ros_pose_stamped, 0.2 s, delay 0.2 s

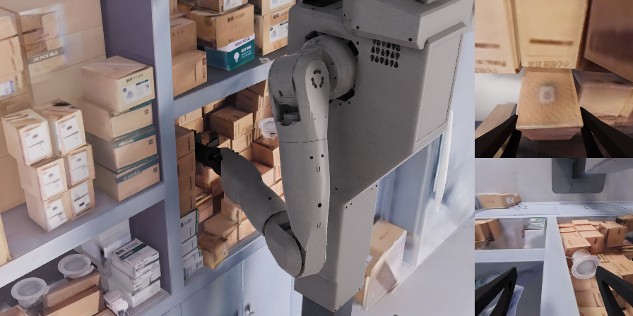R 238 -273 501, 0 4 -100, 3 100 4, 90. L 521 141 343, 100 4 -4, -4 -6 -100, 63. Camera -806 1328 1284, 58 -65 -49, -75 -67 0
right_pose: {position: {x: 0.2384, y: -0.2728, z: 0.5014}, orientation: {x: 0.014, y: 1.000, z: 0.021, w: 0.000}}
right_gripper: {position: 0.0895}
left_pose: {position: {x: 0.5209, y: 0.1413, z: 0.3433}, orientation: {x: -0.534, y: 0.485, z: -0.494, w: 0.485}}
left_gripper: {position: 0.0629}

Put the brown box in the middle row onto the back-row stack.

right_gripper: {position: 0.0893}
left_pose: {position: {x: 0.5206, y: 0.1399, z: 0.3433}, orientation: {x: -0.535, y: 0.483, z: -0.498, w: 0.483}}
left_gripper: {position: 0.0899}
